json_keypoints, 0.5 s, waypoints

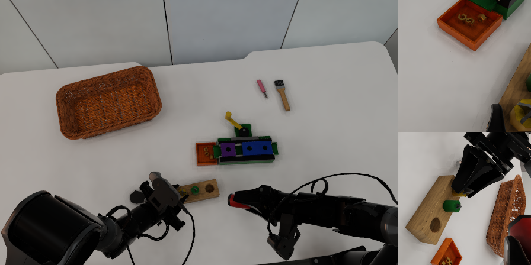R 172 -74 193, 35 80 -49, 32 39 86, 26. L 236 64 54, 44 -62 -65, -82 -58 0, 30. Camera 76 34 846, 38 -6 -92, -14 -99 0
{"right": {"points": [130.1, -170.2, 251.8, 165.1, -83.3, 173.4, 179.8, -65.5, 213.0]}, "left": {"points": [182.7, 138.1, 131.4, 215.0, 49.0, 53.7, 256.2, 78.1, 53.8]}}

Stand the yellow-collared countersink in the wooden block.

{"right": {"points": [196.6, -179.6, 223.7, 242.4, -132.6, 122.8, 259.9, -132.9, 132.5]}, "left": {"points": [161.1, 167.7, 158.8, 191.6, 77.3, 81.7, 233.9, 106.3, 81.5]}}
